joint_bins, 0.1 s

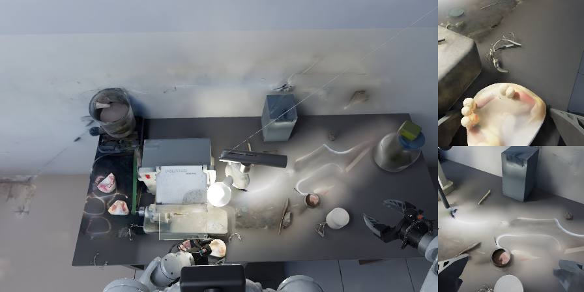R joints -148 -44 169 -101 34 27 78, 260 -504 298, 69 41 -59, 50 -87 -1, 79. L joints 127 -63 -66 -124 18 27 -33, 196 -6 10, 34 -64 -69, -89 -46 -1, 78. Camera 32 -14 1251, 44 -1 -90, -2 -100 0

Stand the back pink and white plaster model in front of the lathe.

128 128 128 128 128 128 128 255 132 131 125 120 127 132 126 255
